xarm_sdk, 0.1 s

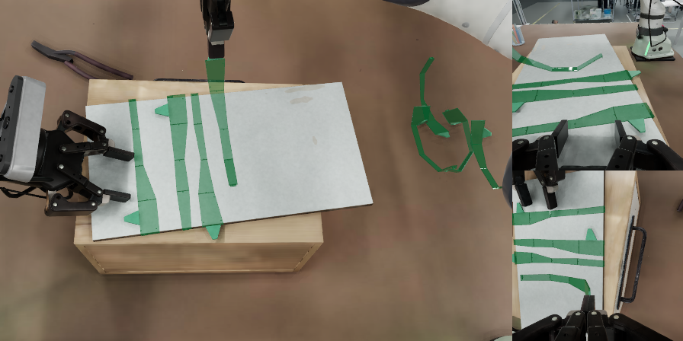R 429 -10 314, -32 -3 -95, 93 16 -32, 2. L 271 112 229, -1 -86 -50, -100 1 0, 57. Camera 0 1 917, 38 -10 -92, -2 -100 10
right.set_servo_cartesian([429.1, -10.4, 313.9, -161.2, -1.3, 99.6])
right.set_gripper_position(22)
left.set_servo_cartesian([270.8, 112.1, 229.2, -179.9, -59.8, -90.7])
left.set_gripper_position(552)

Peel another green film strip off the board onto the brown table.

right.set_servo_cartesian([427.9, -81.9, 365.8, -164.1, 0.0, 98.2])
right.set_gripper_position(0)
left.set_servo_cartesian([265.8, 117.7, 217.5, -180.4, -57.9, -90.9])
left.set_gripper_position(546)
